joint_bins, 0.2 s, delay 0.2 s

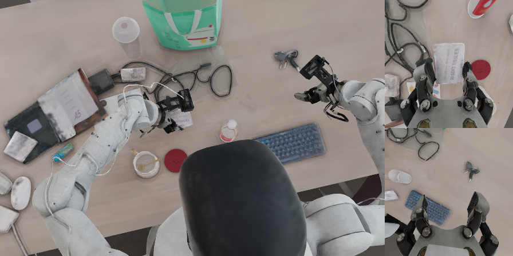R joints -101 -31 115 -109 -24 -25 63, 409 -408 208, 55 32 -77, 50 -87 0, 101. L joints 26 -62 -14 -79 36 -37 -47, 432 23 94, 2 -50 -87, -100 -6 1, 64. Camera 101 50 1332, 23 -6 -97, -25 -97 0

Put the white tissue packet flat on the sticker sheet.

128 128 128 128 128 128 128 213 133 139 121 135 124 145 131 106
